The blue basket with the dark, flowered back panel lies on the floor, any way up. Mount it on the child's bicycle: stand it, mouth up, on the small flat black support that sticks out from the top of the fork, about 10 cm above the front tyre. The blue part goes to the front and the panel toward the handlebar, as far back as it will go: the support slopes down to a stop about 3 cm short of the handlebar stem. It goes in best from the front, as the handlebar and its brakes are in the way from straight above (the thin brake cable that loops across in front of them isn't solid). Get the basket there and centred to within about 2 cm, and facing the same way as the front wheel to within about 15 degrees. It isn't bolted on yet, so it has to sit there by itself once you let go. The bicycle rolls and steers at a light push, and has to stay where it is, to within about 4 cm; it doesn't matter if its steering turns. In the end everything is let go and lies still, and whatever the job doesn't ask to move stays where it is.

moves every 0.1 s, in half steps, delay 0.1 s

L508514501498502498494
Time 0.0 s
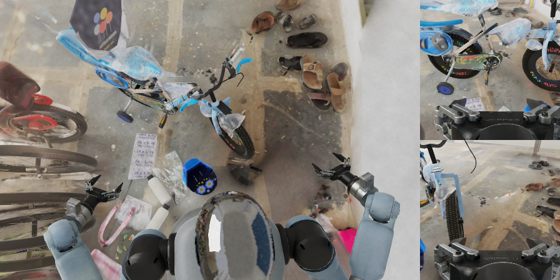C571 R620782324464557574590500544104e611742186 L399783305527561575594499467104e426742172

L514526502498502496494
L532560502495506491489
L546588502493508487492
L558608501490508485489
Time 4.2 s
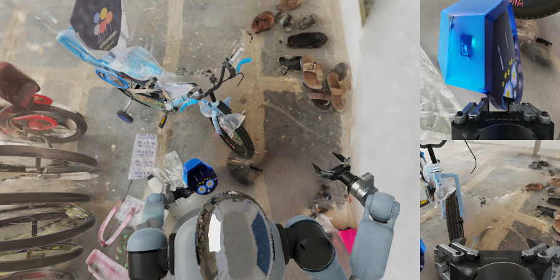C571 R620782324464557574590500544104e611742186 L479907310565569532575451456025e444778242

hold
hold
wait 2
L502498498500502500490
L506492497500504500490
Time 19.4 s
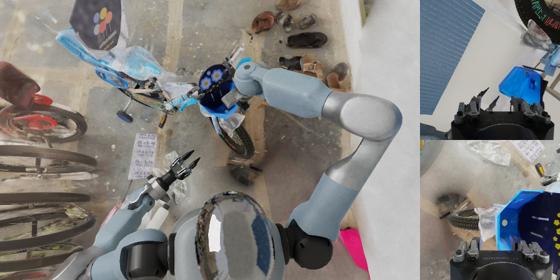C571 R528754371493598517439483577049e598642307 L489776328575485564449549571054e393741211

R520440466
R513460475
R506484485
R501492494
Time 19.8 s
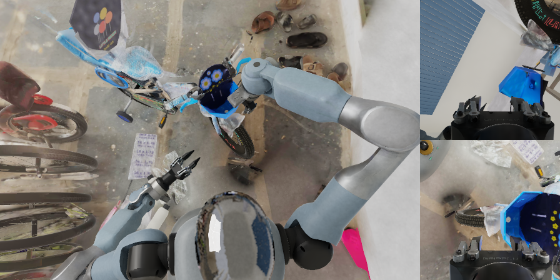C571 R532743366493598517439482577049e604637300 L489776328575485564449549571054e393741211

hold
hold
hold
hold
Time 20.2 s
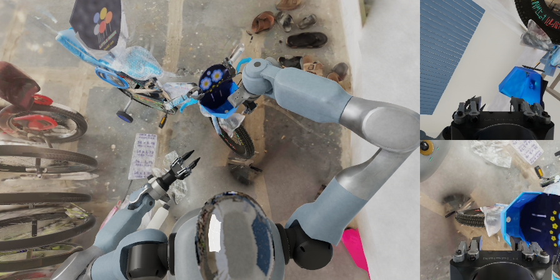C571 R532742365493598517439482577049e604637300 L489776328575485564449549571054e393741211

hold
hold
hold
hold
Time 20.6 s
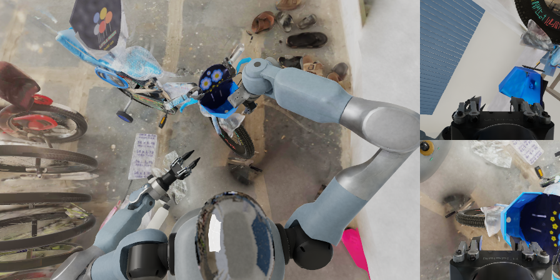C571 R532742365493598517439482577049e604637299 L489776328575485564449549571054e393741211

hold
hold
hold
hold
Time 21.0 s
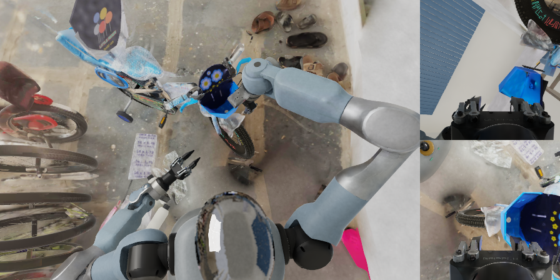C571 R532742365493598517439482577049e604637299 L489776328575485564449549571054e393741211

done
